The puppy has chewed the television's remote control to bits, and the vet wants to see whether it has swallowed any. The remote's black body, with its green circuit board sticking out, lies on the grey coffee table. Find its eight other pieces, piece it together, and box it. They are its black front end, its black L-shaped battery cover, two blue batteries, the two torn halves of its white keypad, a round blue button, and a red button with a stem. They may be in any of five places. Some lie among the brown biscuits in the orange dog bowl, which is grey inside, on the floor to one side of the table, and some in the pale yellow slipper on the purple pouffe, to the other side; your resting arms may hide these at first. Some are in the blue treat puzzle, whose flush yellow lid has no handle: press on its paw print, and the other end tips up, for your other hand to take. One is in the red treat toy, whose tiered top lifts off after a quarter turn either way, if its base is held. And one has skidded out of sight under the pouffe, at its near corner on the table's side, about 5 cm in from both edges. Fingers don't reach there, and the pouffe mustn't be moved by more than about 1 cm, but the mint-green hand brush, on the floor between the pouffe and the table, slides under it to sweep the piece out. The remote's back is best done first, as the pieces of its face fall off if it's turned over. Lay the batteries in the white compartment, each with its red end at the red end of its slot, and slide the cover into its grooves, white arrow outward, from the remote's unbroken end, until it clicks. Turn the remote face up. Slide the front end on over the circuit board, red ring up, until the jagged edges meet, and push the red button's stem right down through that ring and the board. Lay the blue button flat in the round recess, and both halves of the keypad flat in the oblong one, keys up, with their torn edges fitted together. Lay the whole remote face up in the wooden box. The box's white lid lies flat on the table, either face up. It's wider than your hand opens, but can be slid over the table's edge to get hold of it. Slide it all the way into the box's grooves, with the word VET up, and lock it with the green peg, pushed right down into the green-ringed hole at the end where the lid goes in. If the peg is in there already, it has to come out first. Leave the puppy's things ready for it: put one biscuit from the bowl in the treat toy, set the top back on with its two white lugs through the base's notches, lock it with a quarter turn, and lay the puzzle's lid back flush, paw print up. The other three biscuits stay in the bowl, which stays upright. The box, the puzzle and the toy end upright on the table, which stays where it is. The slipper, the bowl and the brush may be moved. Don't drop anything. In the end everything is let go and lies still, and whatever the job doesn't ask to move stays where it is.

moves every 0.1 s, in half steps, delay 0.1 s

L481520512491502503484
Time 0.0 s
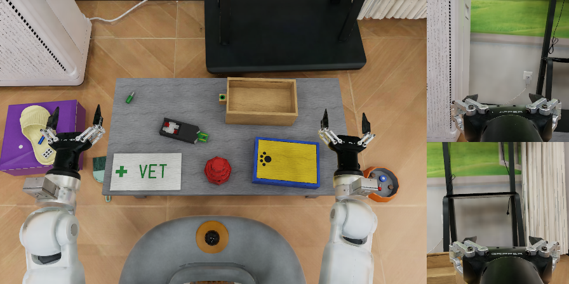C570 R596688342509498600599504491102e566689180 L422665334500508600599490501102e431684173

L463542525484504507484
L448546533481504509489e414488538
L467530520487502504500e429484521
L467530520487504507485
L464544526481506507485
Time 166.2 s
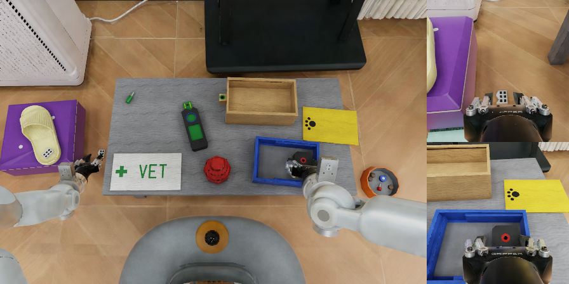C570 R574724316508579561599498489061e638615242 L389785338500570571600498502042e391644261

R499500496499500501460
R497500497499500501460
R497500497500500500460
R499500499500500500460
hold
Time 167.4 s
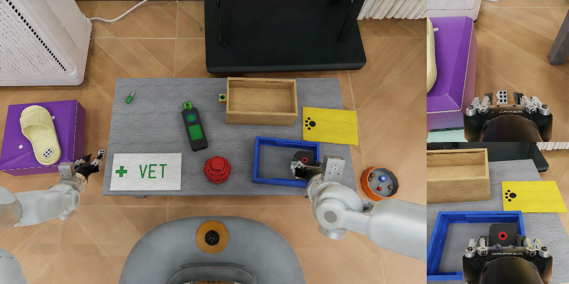C570 R574718315508580560599499489054e640613239 L389785338500570571600498502042e391644261

R434456546517492500490
R435466542514492500490
R442472541514494500490e476524545
R444474540516496499490e473528545
R440478535514496500490
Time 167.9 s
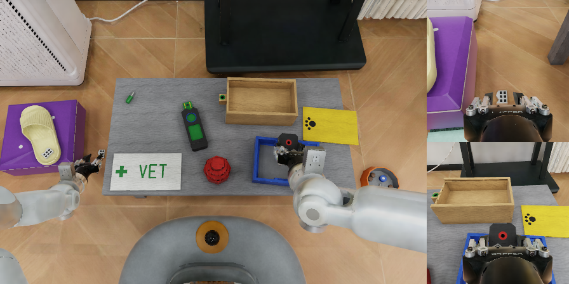C570 R559708325505571570600499494054e635615250 L389785338500570571600498502042e391644261

R438480531511494500490
R440482530511494500490
R434484530513494499490
R440488524510494499490
R436492517508494500490
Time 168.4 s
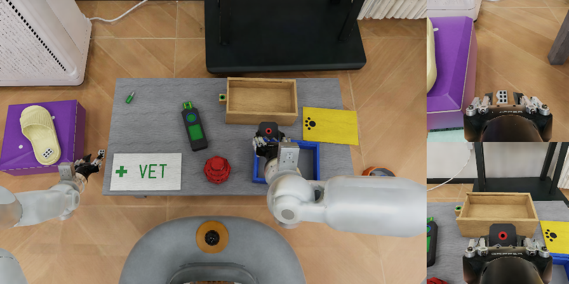C570 R544703332501563577600499499054e626621263 L389785338500570571600498502042e391644261

R433492517510496499490e454536544
R435494513507496499490e455536537
R435500510506496500490
R430498514506494500490
R443500510504496499490
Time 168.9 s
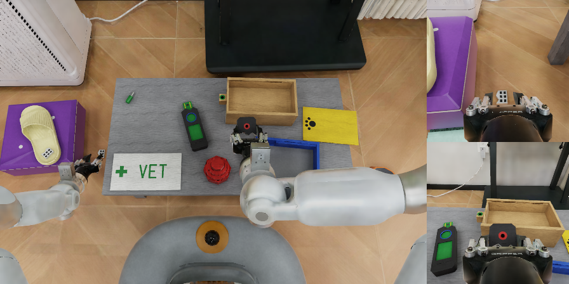C570 R528702335499558581600498503054e615627273 L389785338500570571600498502042e391644261

R447498520504496499490
R438500528501494499490
R447500526
R450496534500496500490
R445498544499496499490
